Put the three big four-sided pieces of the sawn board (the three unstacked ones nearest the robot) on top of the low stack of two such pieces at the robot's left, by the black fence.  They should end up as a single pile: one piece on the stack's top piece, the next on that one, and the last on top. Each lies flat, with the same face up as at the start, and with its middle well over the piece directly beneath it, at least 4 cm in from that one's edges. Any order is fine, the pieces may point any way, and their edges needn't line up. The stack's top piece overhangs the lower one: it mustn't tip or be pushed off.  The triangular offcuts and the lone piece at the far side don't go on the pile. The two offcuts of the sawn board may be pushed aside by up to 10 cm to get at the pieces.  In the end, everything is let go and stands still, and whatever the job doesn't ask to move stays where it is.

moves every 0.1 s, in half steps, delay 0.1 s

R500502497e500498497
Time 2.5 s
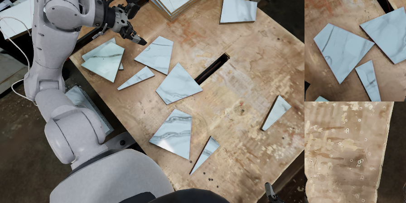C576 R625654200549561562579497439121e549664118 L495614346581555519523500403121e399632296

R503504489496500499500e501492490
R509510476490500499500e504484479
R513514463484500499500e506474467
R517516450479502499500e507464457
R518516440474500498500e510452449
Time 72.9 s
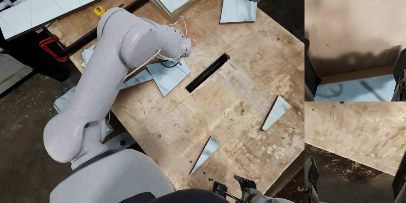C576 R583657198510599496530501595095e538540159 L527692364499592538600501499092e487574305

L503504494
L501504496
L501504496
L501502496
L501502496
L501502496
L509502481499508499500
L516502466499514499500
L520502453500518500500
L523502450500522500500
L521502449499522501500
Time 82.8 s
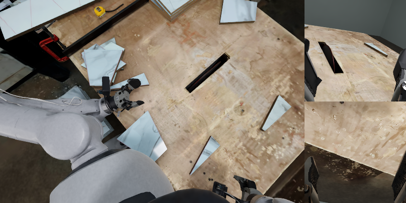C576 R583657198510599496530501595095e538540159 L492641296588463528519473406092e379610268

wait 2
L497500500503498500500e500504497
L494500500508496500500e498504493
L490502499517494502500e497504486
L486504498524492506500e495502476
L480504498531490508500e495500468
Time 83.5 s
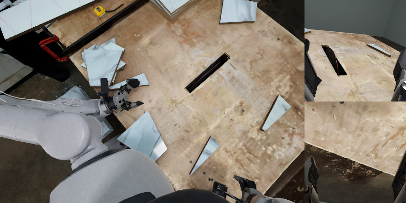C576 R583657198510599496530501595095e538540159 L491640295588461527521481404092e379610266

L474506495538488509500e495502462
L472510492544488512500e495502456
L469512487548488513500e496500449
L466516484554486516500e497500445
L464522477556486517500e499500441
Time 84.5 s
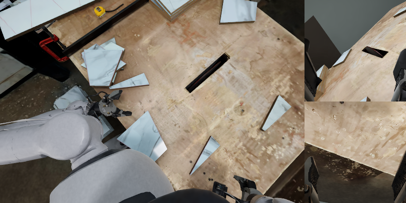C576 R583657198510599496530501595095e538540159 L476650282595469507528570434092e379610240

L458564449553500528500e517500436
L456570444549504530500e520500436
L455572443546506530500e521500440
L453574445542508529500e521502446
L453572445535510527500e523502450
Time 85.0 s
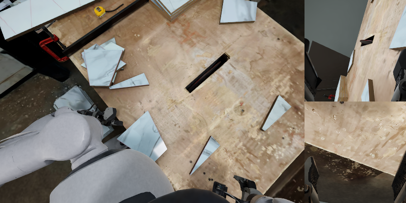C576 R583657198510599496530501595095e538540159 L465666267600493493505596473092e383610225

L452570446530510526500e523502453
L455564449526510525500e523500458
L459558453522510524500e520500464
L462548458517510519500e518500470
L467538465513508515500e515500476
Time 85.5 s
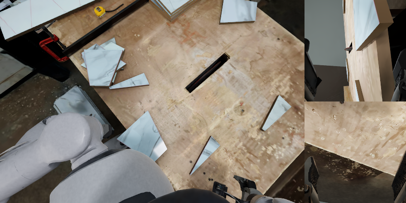C576 R583657198510599496530501595095e538540159 L454683254597518483482598498092e388610214

L477528475509504511500e511500483
L486516486504502507500e507500490
L494508494e503502497
L497504497
hold
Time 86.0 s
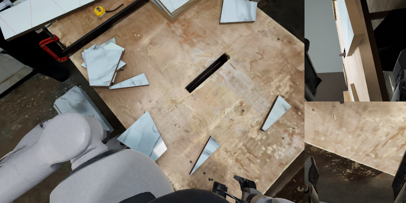C576 R583657198510599496530501595095e538540159 L450687249595525481475597504092e390610211

hold
hold
L508506494499502499481
L518510490499504499481
L529510489500506497472
L537508493500504494483
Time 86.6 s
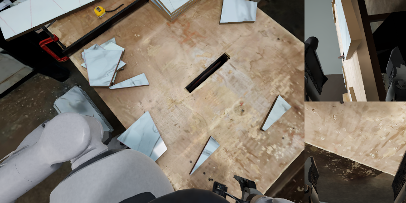C576 R583657198510599496530501595095e538540159 L452689248594525479475597504072e390611211

L540504499500502494487e497516509
L541502500498500493495e495514511
L541500500498502493494
L541500503498502493500
L540500505500500492494
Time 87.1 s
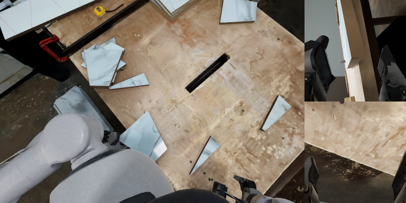C576 R583657198510599496530501595095e538540159 L461690247595521478480598504054e391616211

L541500503500500492500
L534500502500500494487
L530498504498500496489
L517496502500500497471e495502509
L507494501501500499477e492496509
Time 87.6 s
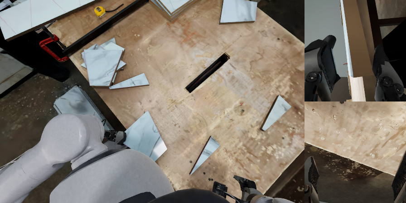C576 R583657198510599496530501595095e538540159 L469690248596516478484599503036e392621211

L500494497500502500468
L501492499500502500479
L501484499500500500479
L500476500500500500480
L500456503
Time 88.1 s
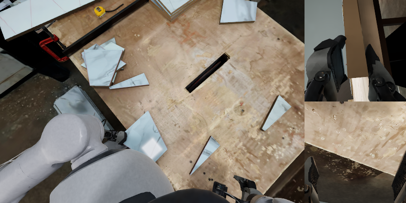C576 R583657198510599496530501595095e538540159 L469688248596516478484599503019e391618212

L500438503500500500482
L503424517500504497482
L504422531500508497482
L507420545501512496490e480476530
L507422548501512496490e480486533
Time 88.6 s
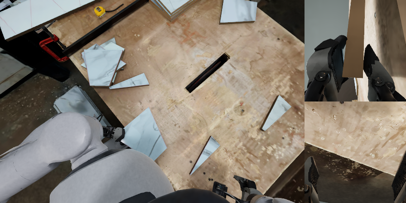C576 R583657198510599496530501595095e538540159 L469672252596515475485599502018e388608215

L510420554503512494490
L510422551501512496490
L506452528503508497490
L503482506e500508500
L501496499e504512493
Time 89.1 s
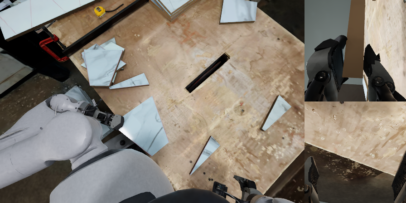C576 R583657198510599496530501595095e538540159 L471657263594513468488599503018e383605223

L504494501
L503496500
L503496500
L503496500
L503496500
L503496500
L503496500
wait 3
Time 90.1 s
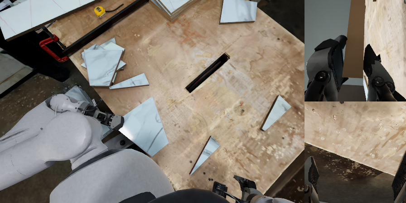C576 R583657198510599496530501595095e538540159 L471656263594512468488599504018e384606222

hold
L496502510500498500490e499502504
L484508537497488500490e497506509
L464518576496476499490e495514514
L442524613494462497490e493520519
L420528642496452496490e493526521
L398526660497446494490e494528524
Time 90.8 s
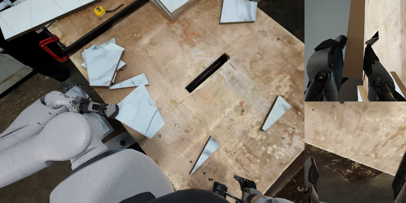C576 R583657198510599496530501595095e538540159 L463659280599509487491600498018e383609225

L378520669501442493490e494530527
L363510667504440493490e494528527
L354502656506440494490e495526526
L355494635507444493490e498524523
L367490608508452494490e498522520
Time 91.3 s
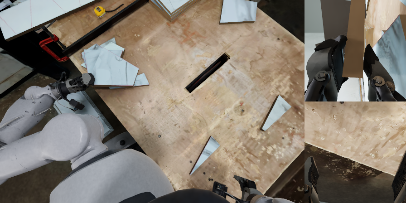C576 R583657198510599496530501595095e538540159 L431661320593501538500600497018e381616231

L394490579507464496490e498516517
L435492545506478497490e499510513
L474496519503492500490e500504506
L493500507
L497500503
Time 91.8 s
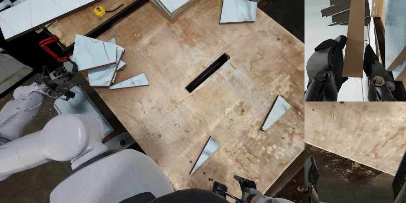C576 R583657198510599496530501595095e538540159 L413659333582496557504600502018e381619234

hold
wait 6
L500520500
L497540500499500501490
L499546499
L499540499499500501490
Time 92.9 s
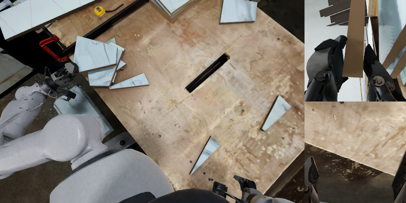C576 R583657198510599496530501595095e538540159 L412664333582497557503600502018e381621235

L501530499
L501524499e507524501
L503516500500500500508e507520498
L499508501
L499502501499498501520
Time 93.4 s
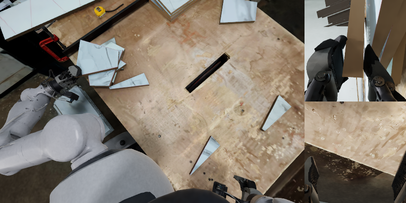C576 R583657198510599496530501595095e538540159 L412670333582498557502600501018e382626236

L499502501497498503520
L500502497494500506536
L500504497493500507525
L496504496495500509524
L493504493496500507512
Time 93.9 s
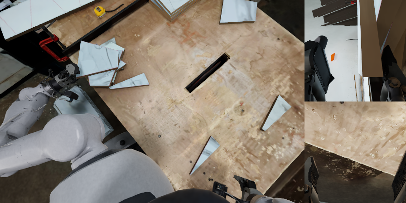C576 R583657198510599496530501595095e538540159 L412670333582503557498600498060e382624235

L481504485496500504507
L471504478
L460504473e507510484
L457504470e507512484
L455500471
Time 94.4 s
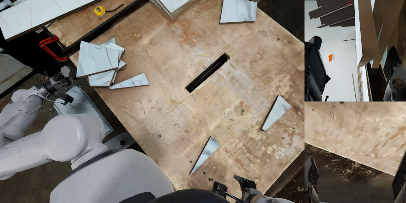C576 R583657198510599496530501595095e538540159 L406670329582506556495600497069e382622233

L458498474
L473498482
L474478481493498507500
L468456475490500513500
L473468482493500510500
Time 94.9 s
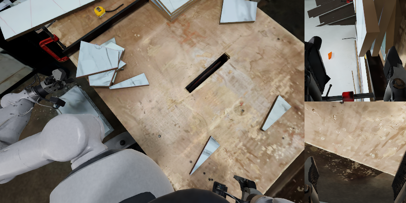C576 R583657198510599496530501595095e538540159 L398667324582509557493600495069e382620231

L490490490
L500502497
L500504497
L500504497
L500504497
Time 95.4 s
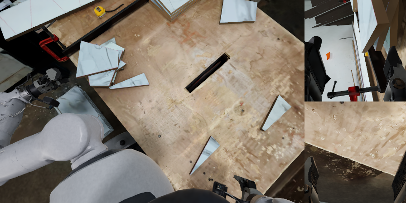C576 R583657198510599496530501595095e538540159 L396663322582512557490599493069e382615229

L500504497
L500504497
L500504497
hold
hold
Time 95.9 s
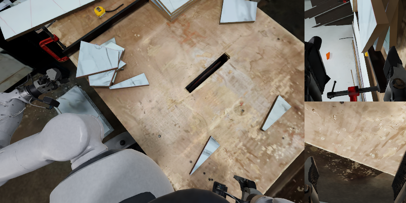C576 R583657198510599496530501595095e538540159 L396664322582512557490599493069e382615229

hold
hold
hold
hold
hold
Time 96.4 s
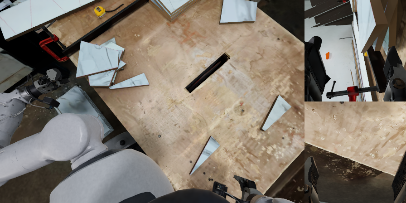C576 R583657198510599496530501595095e538540159 L396664322582512557490599493069e382615229

done
